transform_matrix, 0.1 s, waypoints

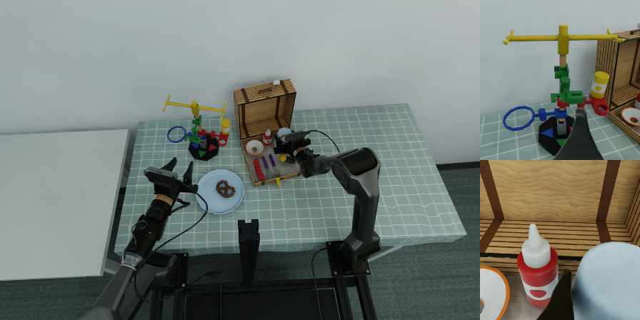R 460 -149 71, 91 22 -35, 24 -97 -1, 63. L 257 211 259, 94 -32 -15, -33 -94 -4, 47. Camera -155 49 981, 50 -1 -87, -7 -100 -2
right matrix: 0.340 0.236 0.910 0.460 0.075 -0.972 0.224 -0.149 0.938 -0.008 -0.348 0.071; gripper: 0.063
left matrix: 0.126 -0.330 0.935 0.257 -0.090 -0.943 -0.321 0.211 0.988 -0.043 -0.149 0.259; gripper: 0.047

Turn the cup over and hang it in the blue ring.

right matrix: 0.338 0.243 0.909 0.460 0.085 -0.970 0.227 -0.149 0.937 0.000 -0.348 0.071; gripper: 0.020
left matrix: 0.133 -0.333 0.933 0.258 -0.093 -0.942 -0.323 0.211 0.987 -0.044 -0.157 0.257; gripper: 0.048
